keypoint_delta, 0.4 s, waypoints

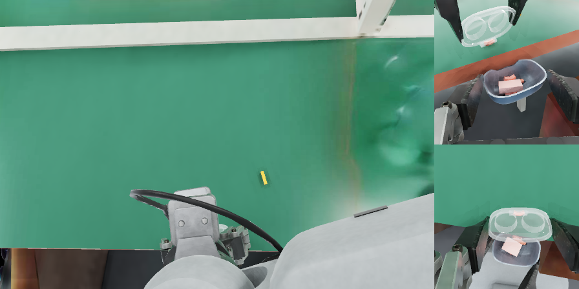R -60 674 38, -4 97 24, 99 0 15, 61. L -56 716 -7, 40 34 85, 91 0 -42, 62. Camera 699, -7 97 23, 100 7 0

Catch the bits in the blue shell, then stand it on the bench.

R500501495516500501485500497 L494500500486500506516500492
